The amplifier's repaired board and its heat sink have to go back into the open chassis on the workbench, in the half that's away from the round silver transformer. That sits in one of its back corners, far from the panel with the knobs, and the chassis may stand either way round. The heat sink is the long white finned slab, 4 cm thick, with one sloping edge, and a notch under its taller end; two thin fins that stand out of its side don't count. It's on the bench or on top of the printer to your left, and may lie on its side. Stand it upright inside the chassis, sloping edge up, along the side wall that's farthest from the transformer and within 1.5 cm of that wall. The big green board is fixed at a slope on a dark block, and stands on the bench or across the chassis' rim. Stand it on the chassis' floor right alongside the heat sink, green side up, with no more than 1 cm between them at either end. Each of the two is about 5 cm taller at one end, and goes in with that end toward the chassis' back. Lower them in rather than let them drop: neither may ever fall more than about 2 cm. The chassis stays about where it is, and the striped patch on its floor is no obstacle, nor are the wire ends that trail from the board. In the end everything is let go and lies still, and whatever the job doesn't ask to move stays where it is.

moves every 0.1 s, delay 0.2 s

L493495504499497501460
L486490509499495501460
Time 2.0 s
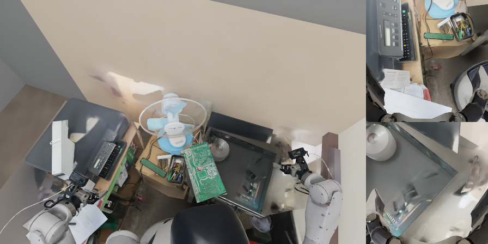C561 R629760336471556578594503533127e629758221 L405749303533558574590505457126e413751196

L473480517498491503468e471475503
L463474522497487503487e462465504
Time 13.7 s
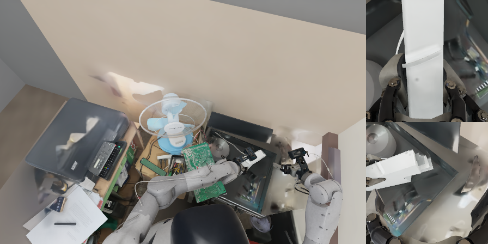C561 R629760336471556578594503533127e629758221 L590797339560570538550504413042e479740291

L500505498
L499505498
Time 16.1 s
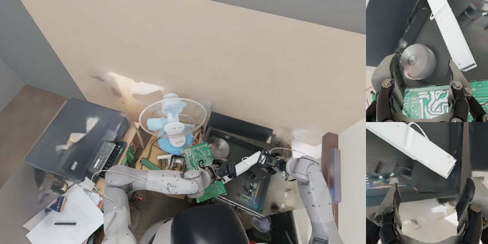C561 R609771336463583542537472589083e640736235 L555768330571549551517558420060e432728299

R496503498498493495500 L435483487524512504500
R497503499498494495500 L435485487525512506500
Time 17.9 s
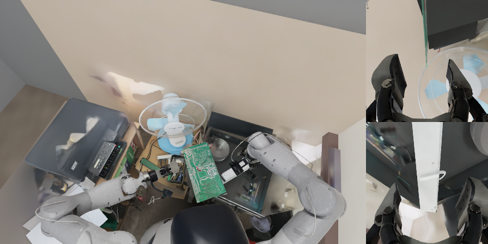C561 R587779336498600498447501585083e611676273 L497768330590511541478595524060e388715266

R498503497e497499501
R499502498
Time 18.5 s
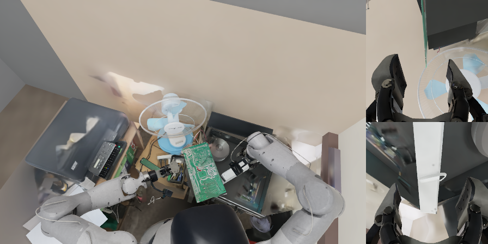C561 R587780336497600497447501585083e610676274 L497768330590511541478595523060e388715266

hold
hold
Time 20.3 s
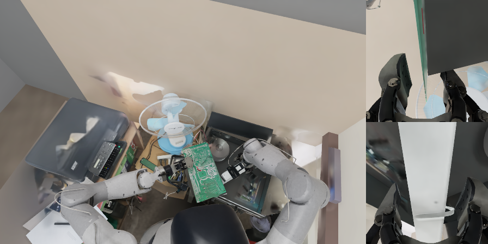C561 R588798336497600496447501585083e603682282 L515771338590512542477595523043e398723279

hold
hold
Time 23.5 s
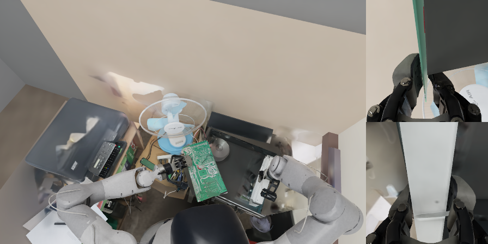C561 R615794316499600495408501539042e614671265 L515764338590512542476595523006e396719278

R503504498
R507508496
R508509495
R507509494499501501490
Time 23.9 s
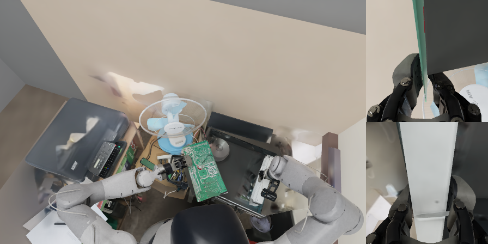C561 R615794316499600496408501539042e615672265 L515764338590512542476595523006e396719278

R504508497
R503507497
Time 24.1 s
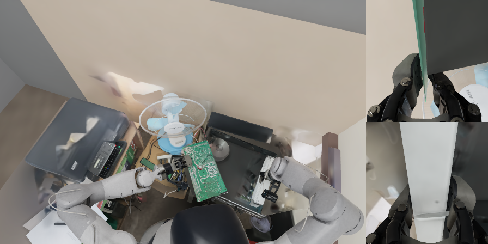C561 R617796315499600496408500539042e616673265 L515764338590512542476595523006e396719278

R501505498
R500503498
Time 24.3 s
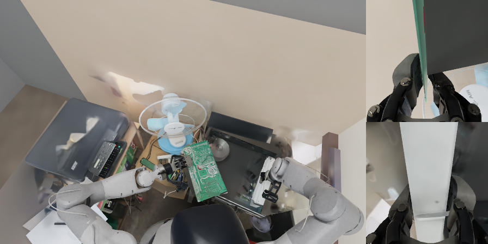C561 R617797315498600496408500539042e616673265 L515764338590512542476595523006e396719278

R500502498
hold
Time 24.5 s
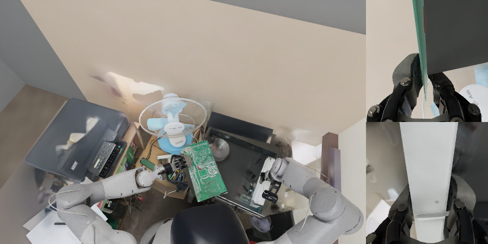C561 R617798314498600496408500539042e616674266 L515764338590512542476595523006e396719278

R500501498
R500501498
R500501499
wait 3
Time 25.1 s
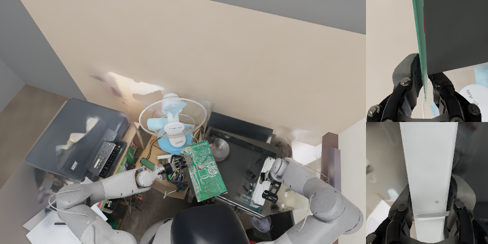C561 R617798314498600495408500539042e616674266 L515764338590512542476595523006e396719278

hold
R500501500500500500521 L509496503499502498494
R500502500500500500521 L518493506497504496494
R500491500500500500518 L535490511497507496494
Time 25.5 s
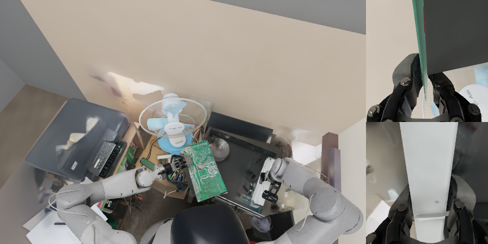C561 R617798314498600495408500539042e616674266 L516764338590512541477595522006e397720278

R499481498 L547491515497509497494
R500471499 L556492518499512500494
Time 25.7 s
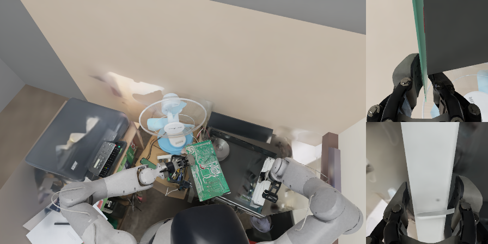C561 R617797315498600496408500539059e616673265 L521762339592510538481596520006e400721282

R501467498 L558496519501513503494
R501460502500497499500 L558497521502511504494e552510531
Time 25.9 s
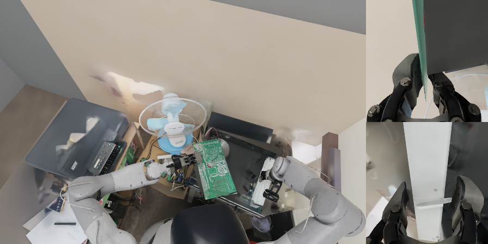C561 R617793315498600496408500539061e615671263 L531760341595510530484597520006e407722288

R501455504500495499500 L559498521503511505494e557509527
R501460506501494500500 L560496521501510503494
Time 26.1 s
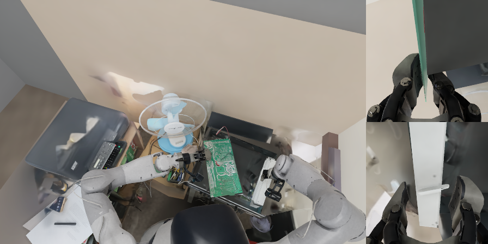C561 R617785315498600495408500538061e614667260 L544760344597512521484596522006e417724294

R502466507501495500500 L560495520500509503494
R502476504500496500500 L546509517499505500494
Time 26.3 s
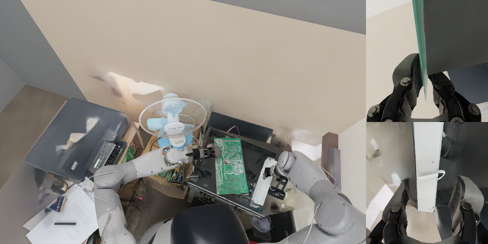C561 R617777316498600495406500534061e612663257 L556759346598514512483595525006e429725299

R501484503 L532526513497501497494
R500493501 L513544508496499499494
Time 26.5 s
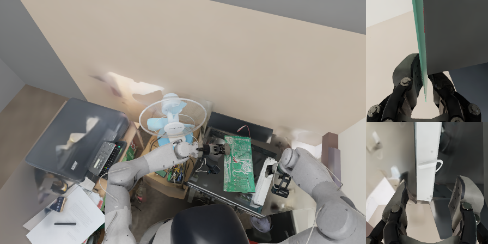C561 R617770317498600495405500531061e610661255 L568758349599515506484595526006e442726302

L502550503
L497547502
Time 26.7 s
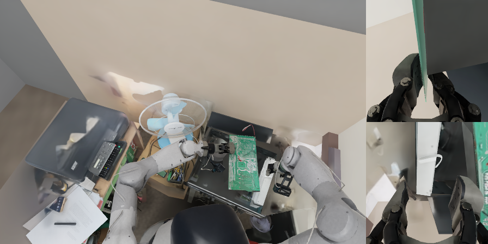C561 R618768317498600495405500530061e610660254 L573763351599513505487596525006e450729302

L497543501
L499531500
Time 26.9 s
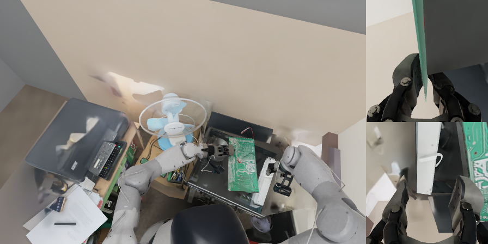C561 R618767318498600495405500530061e610659254 L573772352599513505486596524006e455734300

L499523500
L500512500
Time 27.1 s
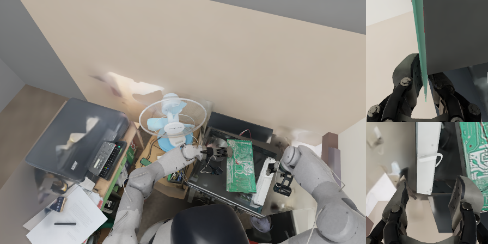C561 R618767318498600495405500530061e610659254 L573779352599513506486596524006e458737298

L500507499
L501503498
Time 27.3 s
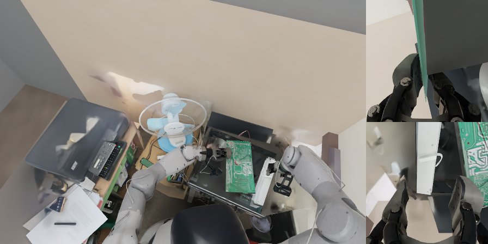C561 R618767318498600495405500530061e610659254 L573782352599513506486596524006e460738297

L501503498
L501503498
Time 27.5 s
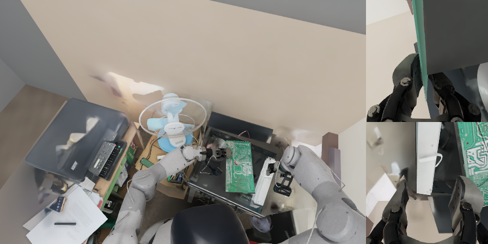C561 R618767317498600495405500530061e610659254 L573783352599513506486596524006e460738297

L500502498
hold
hold
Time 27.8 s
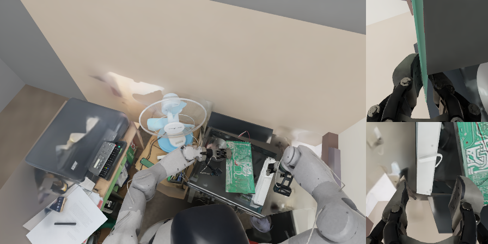C561 R618767317498600495405500530061e610659254 L573783352599513506486596524006e460739297

hold
hold
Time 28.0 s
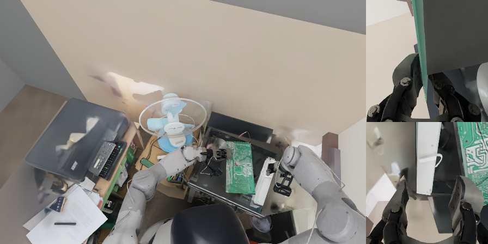C561 R618767317498600495405500530061e610659254 L573783351599513505486596523006e460739297

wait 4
L502506500
L504512499
L505513498
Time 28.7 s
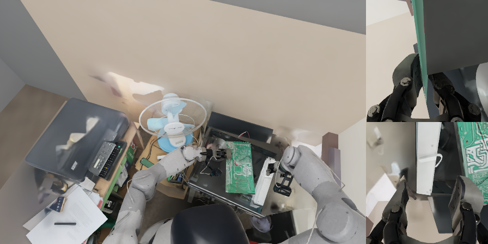C561 R618767317498600495405500530061e610659254 L573784352599514506485596523006e461739297

L504510497
L502508499
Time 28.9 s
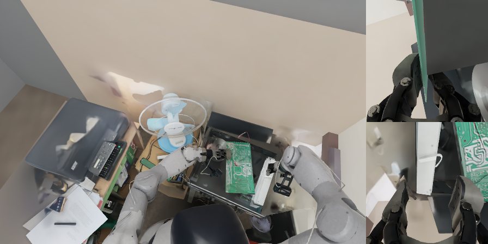C561 R618767317498600495405500530061e610659254 L574786351599514506485596523006e463740296

L501508500
L501505500
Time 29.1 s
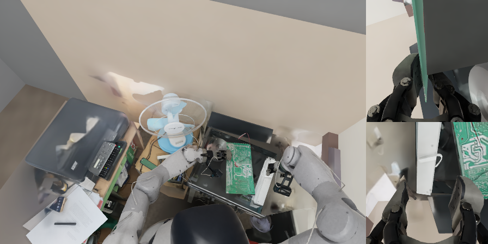C561 R618767317498600495405500530061e610659254 L574788351599514506485596523006e465741295

L501502499
hold
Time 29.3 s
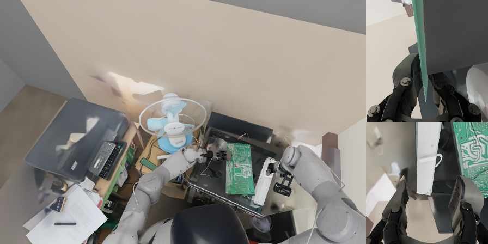C561 R618767317498600495405500530061e610659254 L574789351599513506486596523006e467741294

hold
hold
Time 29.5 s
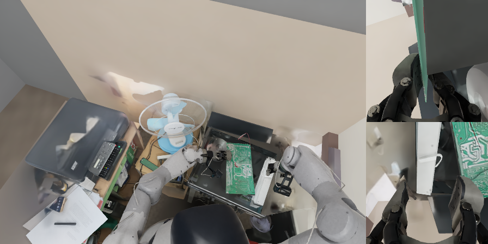C561 R618767317498600495405500530061e610659254 L574789351599513506486596523006e467742294

hold
R500500500500499499540 L500501500500500501540
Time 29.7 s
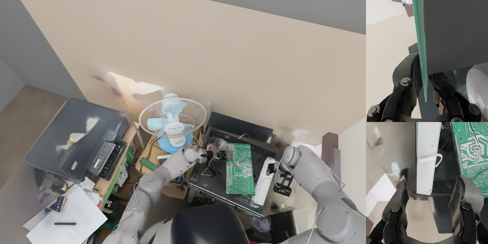C561 R618767317498600495405500530061e610659254 L574789351599513506486596523006e467742294

R499500500500499499540 L499501500500500501540
R499500501500500500536 L499501499500500501535
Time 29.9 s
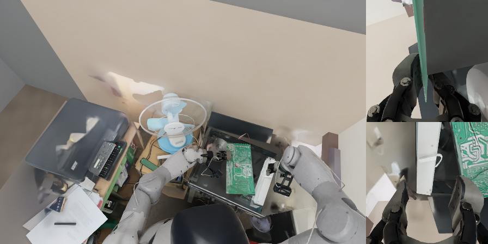C561 R618767317499600495405500530067e610659254 L574789351599513506486596523010e467742294

R500500501500500500517 L499500500500500501515
R501501500500500500507 L491500500500500501505
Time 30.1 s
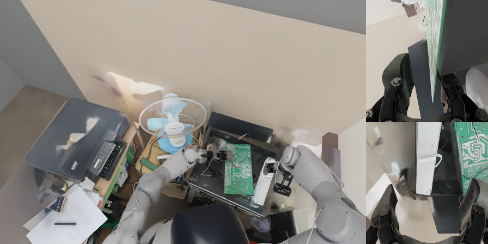C561 R617767317499600495404500529098e609659254 L574789351599513506486596523039e466742294

L482499499
R491503506501498498500 L475498499
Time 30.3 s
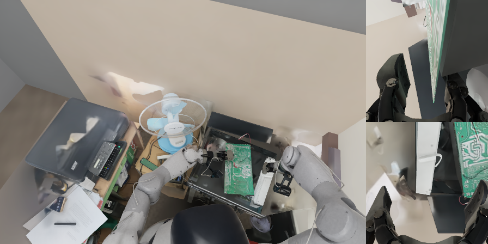C561 R617767317499600495404500529109e609659254 L574789351599514506485596523048e465741295

R482505513502497497500 L474496497
R464508524503494495500 L469491496
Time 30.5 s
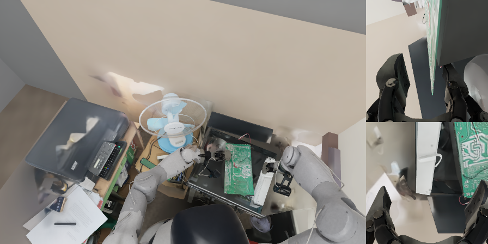C561 R617767318499600496404501529109e609659255 L570789351599514506485596523049e460741296

R453512533504492492500 L464486495
R443516539505490491500 L457479490500496500500
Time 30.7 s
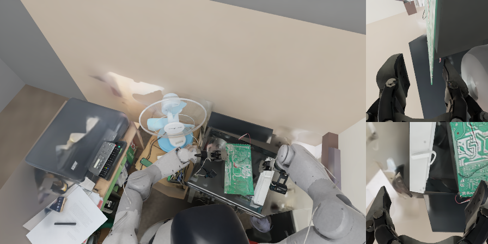C561 R613769322502600498404503527109e607660258 L564788351599514506485596523049e453740297

R442519539505490491500 L454476484500492500500
R444523537504491492500 L456476476500489500500
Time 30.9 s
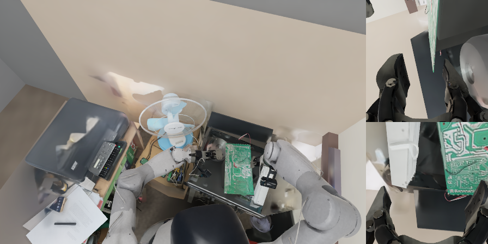C561 R603771330509600501403509522109e601661264 L556784351599514508484596523049e442737297

R448525535504491493500 L460477474500487500500
R457523529504493494500e472524528 L467481474499490500500
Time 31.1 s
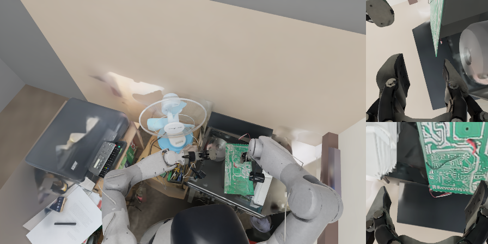C561 R593775338515599506402514516109e593663272 L546780349598514516482596522049e429734296

R465520523503494495500 L473485478499492499500e464495476
R476514516502496497500 L482490485500494500500e476499482
